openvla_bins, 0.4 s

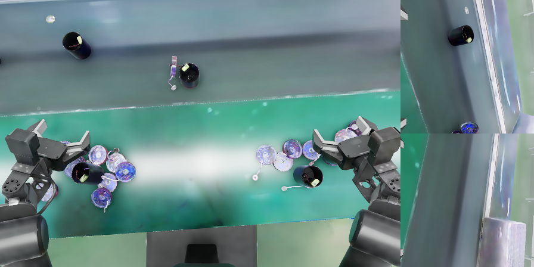R 333 -28 693, -23 -73 64, 96 -28 2, 107. L -334 -23 708, 18 -73 66, 97 25 1, 107. Camera 866, 0 -10 -99

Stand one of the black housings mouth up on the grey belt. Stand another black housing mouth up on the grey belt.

150 157 137 120 130 123 224 124 172 133 120 129 142 225
